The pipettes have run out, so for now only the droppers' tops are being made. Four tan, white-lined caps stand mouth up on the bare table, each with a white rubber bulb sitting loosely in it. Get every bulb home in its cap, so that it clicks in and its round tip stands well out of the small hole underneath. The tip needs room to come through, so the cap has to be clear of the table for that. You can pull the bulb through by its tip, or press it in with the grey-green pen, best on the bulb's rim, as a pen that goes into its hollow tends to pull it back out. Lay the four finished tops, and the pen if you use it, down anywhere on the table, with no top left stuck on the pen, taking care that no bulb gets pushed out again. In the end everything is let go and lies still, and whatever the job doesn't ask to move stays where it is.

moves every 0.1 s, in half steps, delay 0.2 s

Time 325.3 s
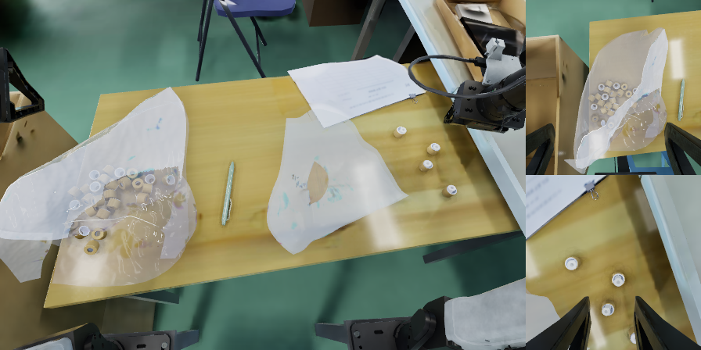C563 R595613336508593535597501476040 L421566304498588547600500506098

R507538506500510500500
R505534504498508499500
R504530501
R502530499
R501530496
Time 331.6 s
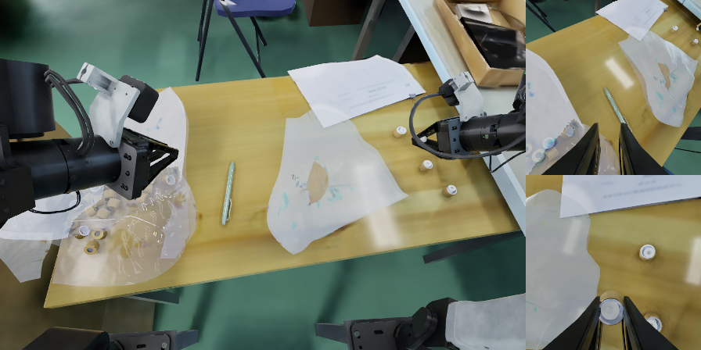C563 R575618328461580545589520541021 L465592305552565555581480445020

R394464464523444521490 L573508514531532478500
R393466460523444521490 L573512514529532479500
R393464460523444523490 L573510514529532477500
R395462460523446523490 L571508514531532478500
R397464459522446525490 L570510511531532478500
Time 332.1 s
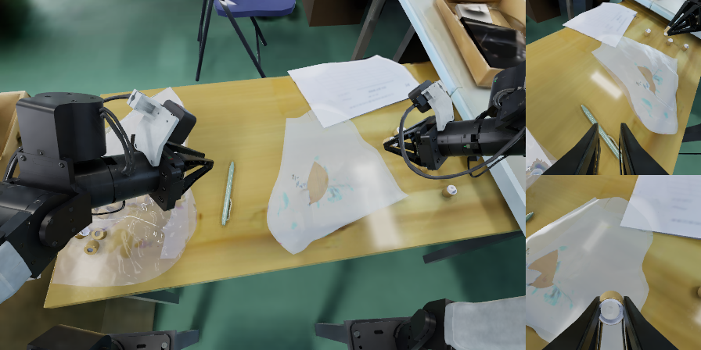C563 R558615324441571538569521569021 L477600306567554550568480430020

R398466455520448524490 L570508509531534478500
R399470453518448526490 L568506509534534476500
R401474454516448525490 L568504509534534476500
R401476452514448525490 L567504506534534476500
R405476455514448525490 L569502505536536475500
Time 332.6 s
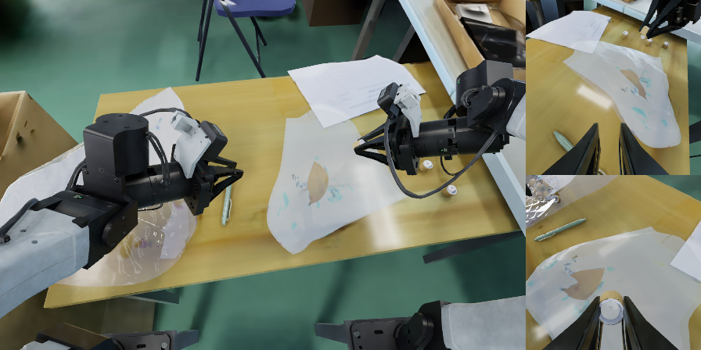C563 R541611319424561524540514590021 L489610307580543542553481418020

R406472457514448525490 L568502502536536475500
R413468463514452525490 L565498499536534477500
R422466466512458524490 L559490498533532478500
R436468468509464521490 L550480499533528480500
R448470471505472520490 L545470504530524481500
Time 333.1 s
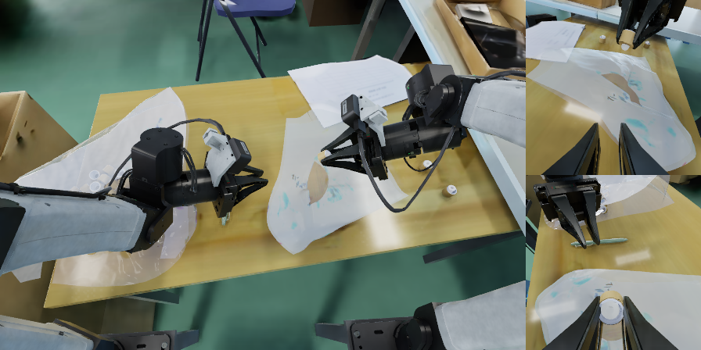C563 R524610313415552503508507599021 L501620307590532530536484408020

R455472475503476518490 L540468505528520483500
R461476477500480515490 L534470503523518486500
R465476478498484514490 L529478500518516488500
R469476479496486513490 L525482499515514490500
R476478481495490511490 L525484499513514491500
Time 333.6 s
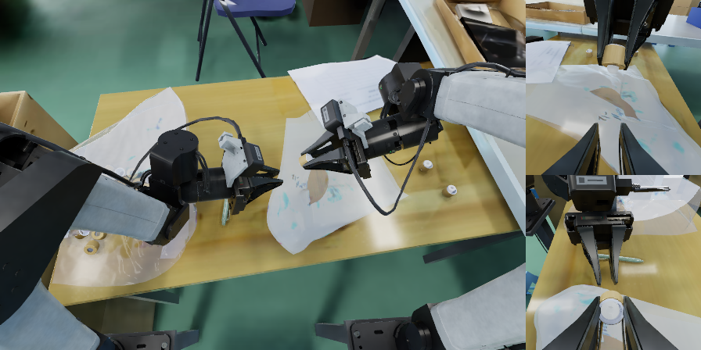C563 R516609310412547491490499599021 L507620308595522523525492404020

R483480485493494510490 L525484499511514491500
R487480486492496508490 L525484499511514491500
R489482489492498508490 L519486497508512492500
R489482489492498508490 L514488496506510493500
R489482489492498508490 L510488494505508495500
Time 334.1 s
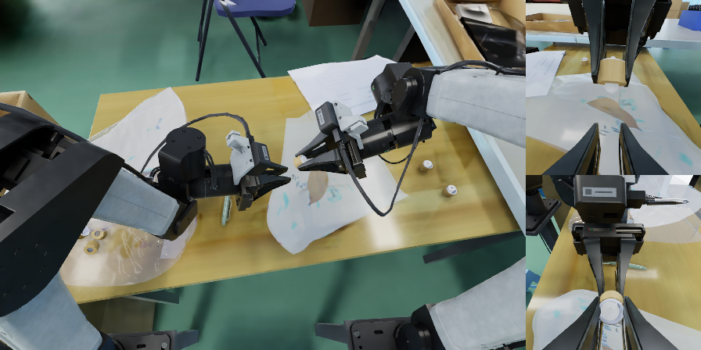C563 R514608309412546488485497599020 L511619309596518519520496402020

R491484489492498506490 L507488496505506495500
R494488492495498505490 L507490496503506497500
R497494495 L507490496503506497500
L505492497503506497500
L503496497
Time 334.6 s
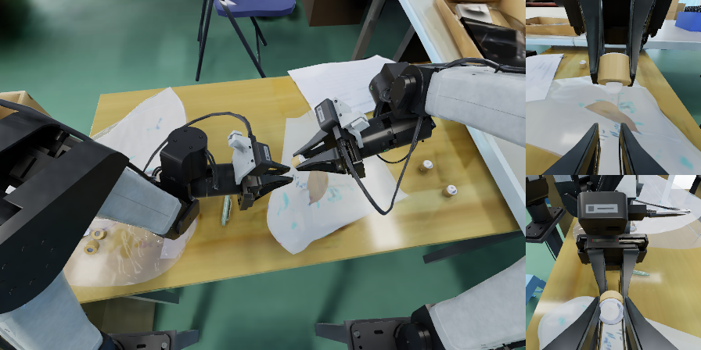C563 R513606308410542486485500599020 L512618309597517518519498402020

hold
hold
hold
hold
L500490500
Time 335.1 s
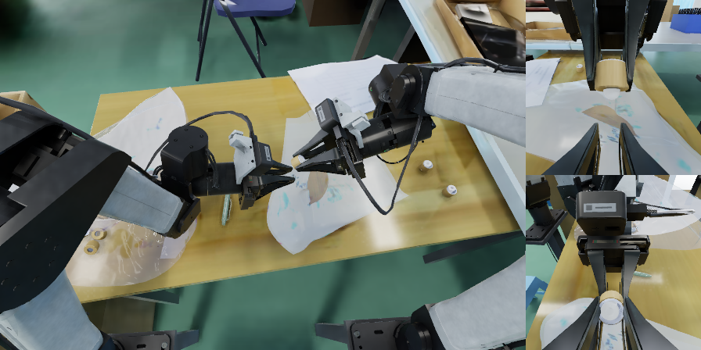C563 R512606307410542486484500599020 L513617308598515516516499401020

L501480498
L501472498
L503462497
L503458497
L501462498
L499470502
L499474502
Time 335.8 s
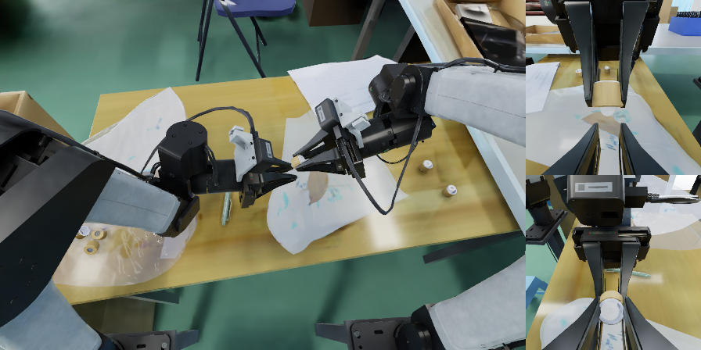C563 R512606307410542486484500599020 L513613308598514515515499401020

L499478502
L499478502
L498482501
L499484502
L499486502
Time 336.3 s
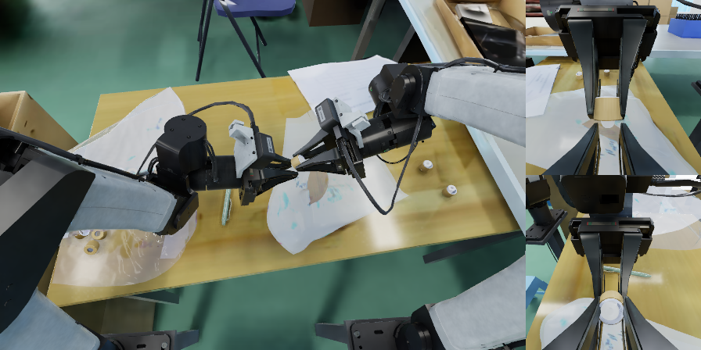C563 R512606307410542486484500599020 L513610308598515515515498401020

L499486502
L499484502
L499484502
L499486502
L499492504
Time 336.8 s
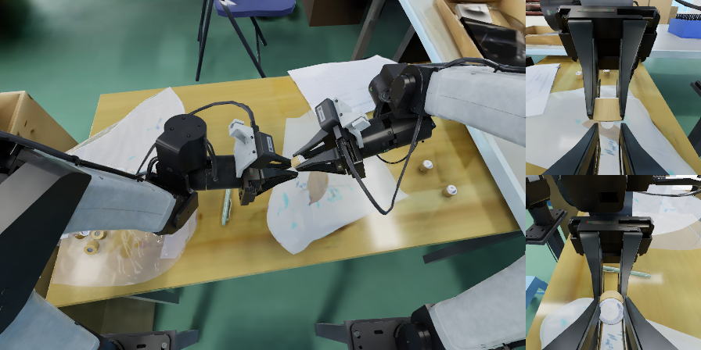C563 R512606307410542486484500599020 L513610307598515515515498401020

L499496504
L499496504
L499496502
L499496502
hold
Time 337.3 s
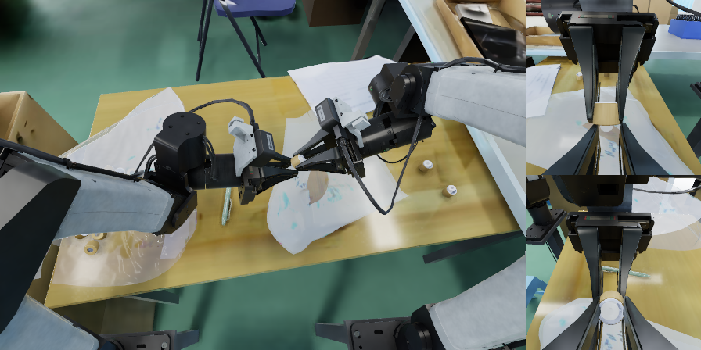C563 R512606307410542486484500599020 L513609308598516515516498401020

hold
L499498502502500499480
L500498500502500499480
R501502496 L502496501502500499492
L501496498502502499492
L501496498502502499492
R505498497 L501496498501500498492
R509494498 L501496498499498498492
R509492498 L501496498
R511492499 L501498498498496499492
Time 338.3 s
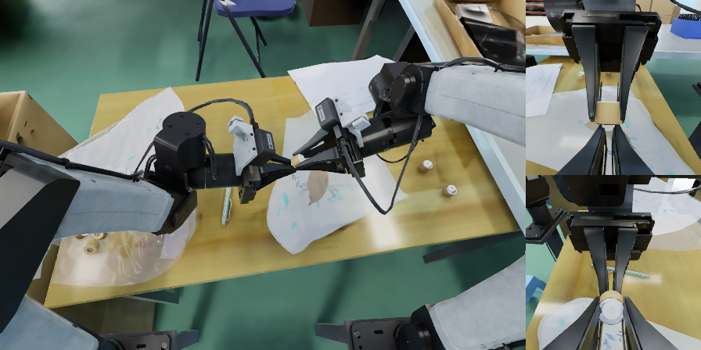C563 R512605308410542486484499599020 L513609308597516516517497401009

R513492499 L501502498496496501492
R515490500 L499504498494494500492
R514490502 L498506499494494500492
R516490502 L496510501493494502492
R515492504 L495512503491494502492
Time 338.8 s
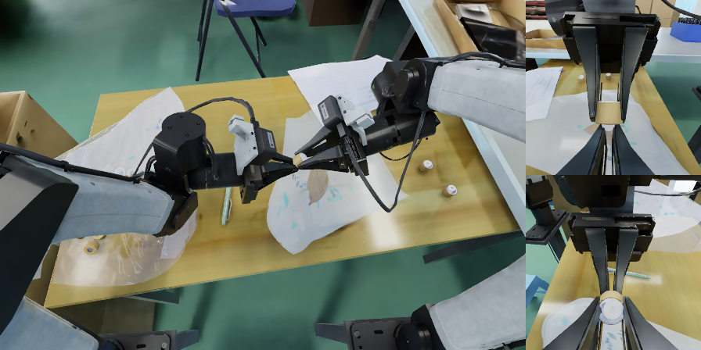C563 R513604307410541485483499599020 L514607308598514517518498402009

R515494504 L496514501491494504492
R512496503 L496516499493496504492
R511496505 L496514499493498502492
R511496505 L496514501495498503492
R510496507 L496512501495498503492
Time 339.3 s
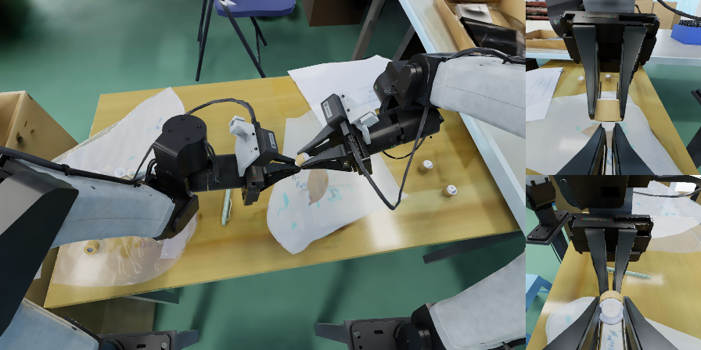C563 R514603307410542484482500598020 L514607307597513518518496402009

R509496507 L496512501
R507498504 L498510501
R505500504 L498508501
R505500504 L498508501
R503500503 L498508499
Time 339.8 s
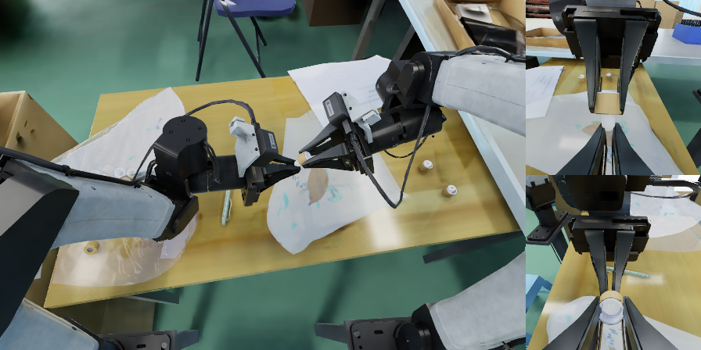C563 R515603307410541484483500599020 L514607307597514519519496402009

R503500503 L498508499
R503500503 L498508501
R503500503 L498508501
R503500503 L498508501
R503500503 L498508501
R503500503 L498508501
R503500503 L498508501
R503500503500502500520 L498508501
R503500503500502500520 L498508501
R503498503500502500517 L498508501
R489498495 L504498499
R482498491 L507492498
R484498491 L506492500
R519498507499502496500 L486492506502500501492
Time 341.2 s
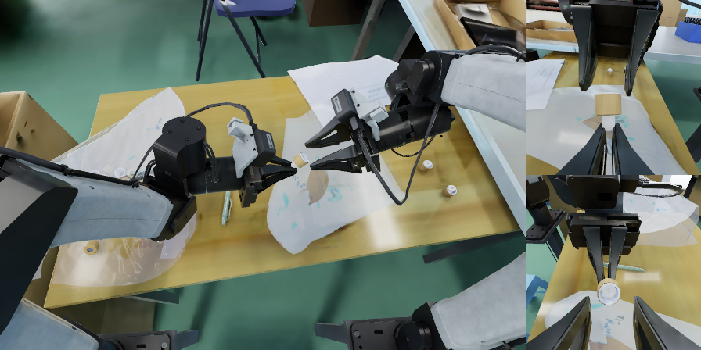C563 R517603309410542487486500599039 L513609307597517520521493403009

R551498525499508489500 L463494515501498504492
R552498523497508489500 L463492515
R563510528494512484500 L471494531499494510492
R564520524489514478500 L488496544498494514492
R567524529490516476500 L493498556497492518492
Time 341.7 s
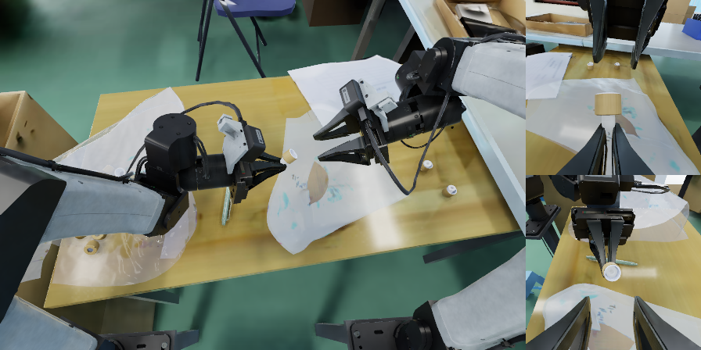C563 R522601313412546491489499599039 L508612311595520523525491404009

R575524536491518473500 L486504571496486522492
R579526539489520472500 L484520572493484525492
R575526537487520472500 L483530570489484526492
R577528538487520472500 L482538572486482527492
R579530537487522472500 L482538574486482529492
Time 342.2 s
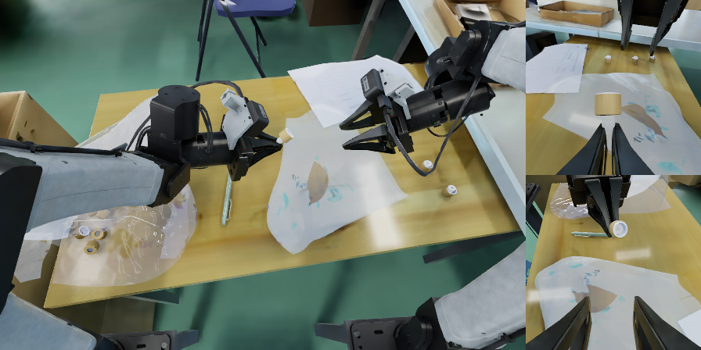C563 R535604320419558499500501600039 L507612322591530529532492406009

R577528536487522473500 L481532569488482528492
R579530537487522472500 L480530571488482528492
R580530541487522472500 L478532571488480528492
R577528538489522472500 L478532571488482528492
R580528539489522472500 L478532571486482527492
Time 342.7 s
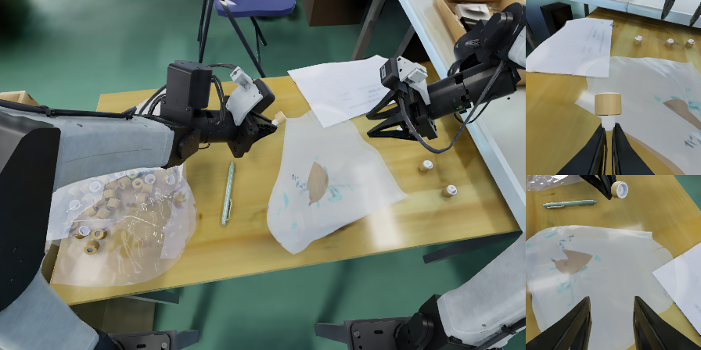C563 R549608329430571507514504599039 L505617337581546536544492411009

R584530542489524472500 L476532572486480527492
R581528543491522473500 L477528568486482527492
R584530542491524473500 L475530568486482527492
R584530540492524471500 L474530570486480527492
R582528542492524471500 L475530566486482527492
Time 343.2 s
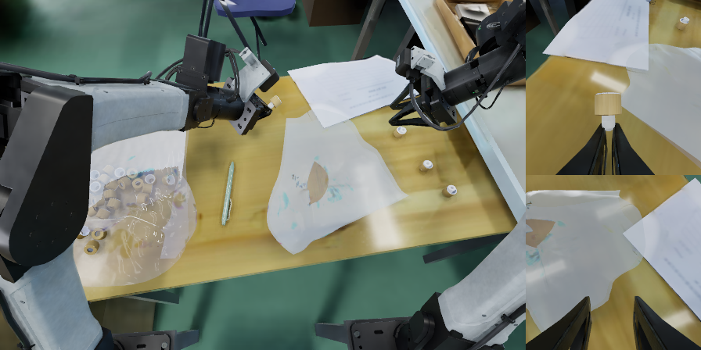C563 R563611338444582512527504596039 L503623351568561541555494417009

R569540534493522473500 L476540547486482527492
R555548526492520475500 L477544529487484523492
R543552516494518478500 L481544516488486522492
R536548514495518480500 L489538511489488518492
R526540509496514486500 L495520511495492511492
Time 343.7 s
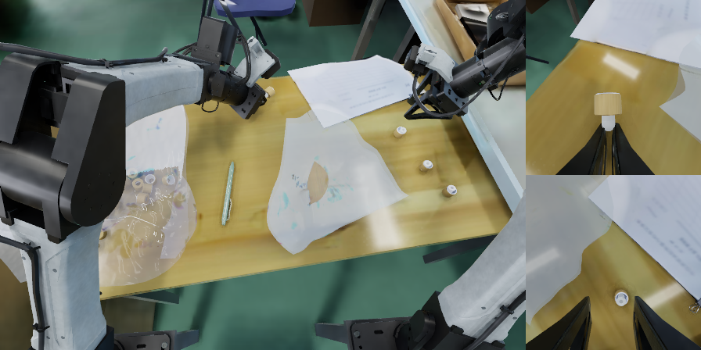C563 R575615345460590515539502592039 L499630363554573543564498423009

R519538505496510491500 L498510508498494508492
R513536504497506495500 L503506505
R510540501 L505508504
R508540500 L508512502
R508540500 L510512503
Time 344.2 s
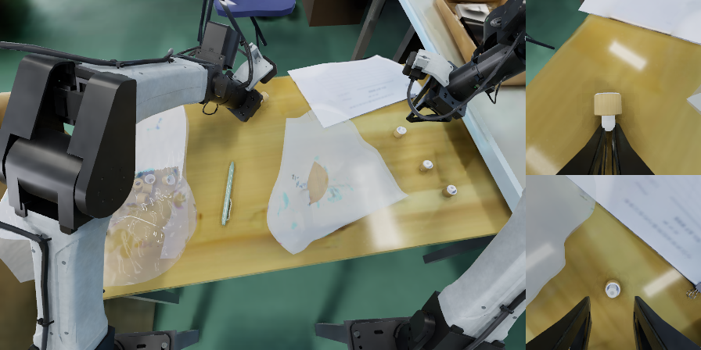C563 R578620346467593517545500589039 L496635364546578543568500427009

R506540500 L510512503
R506534500 L512508503
R506528500 L512504503
R506524500 L512502501
R506522500 L510502501
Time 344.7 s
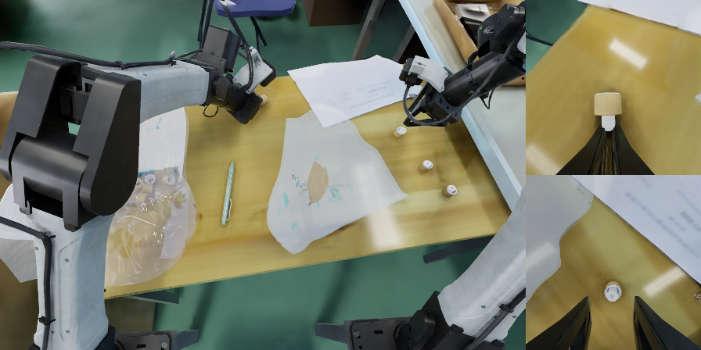C563 R578623346467593516545500589039 L496637364545578543568500427009

R507522498 L510502501
R505518497 L508502500
R504512499 L504502499
R502504501
hold
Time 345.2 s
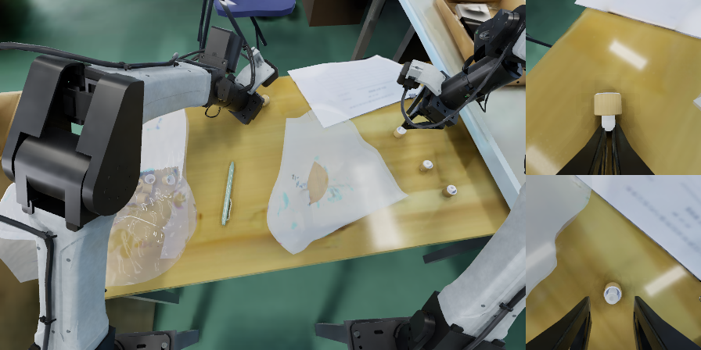C563 R578626346467593515545501589039 L497637364546578543568500427009

hold
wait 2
R502516499 L500500500498500499514
R507530496 L500500500498500499511
R505532495 L500500500498500499509
R506534500
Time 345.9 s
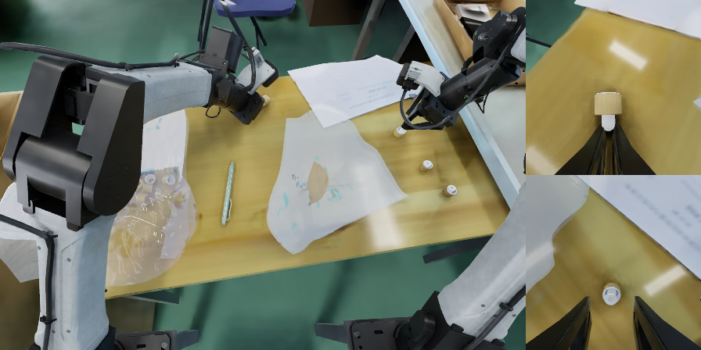C563 R579627346467593516545501589039 L498637364546578543568500427015

R507528504
R507524506
R507522504
R505514504
R506514502
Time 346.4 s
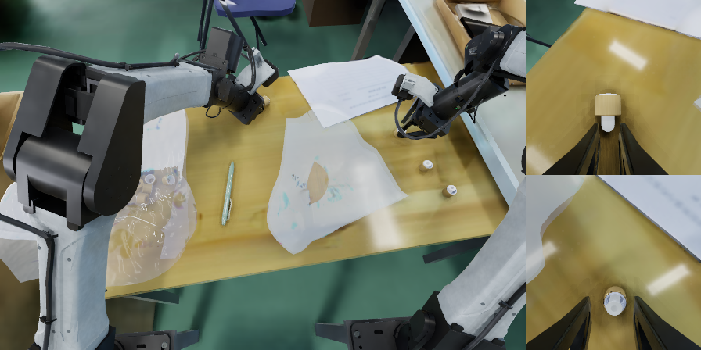C563 R579633345467593515546502589039 L498637364546578543568500427019

R506516502
R504518501
R504516501
R504510501
R503504503
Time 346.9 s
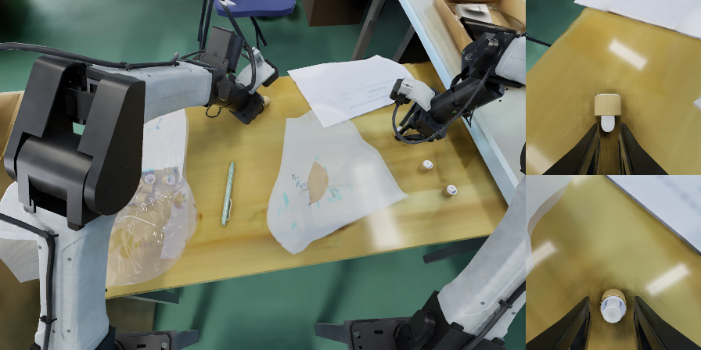C563 R579636345467593515546502589039 L498637364546578543568500427019

hold
hold
hold
hold
hold
hold
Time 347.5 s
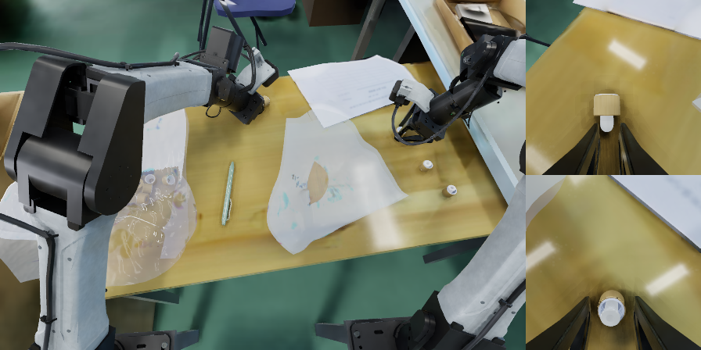C563 R579637346467593515546501589039 L498637364546578542568500427019

hold
R500500500500500500461 L500480500
R500498500500500500461 L498462499
R500500500500500500480 L497432497504506493500
R500500500500500500480 L493406494510512486500
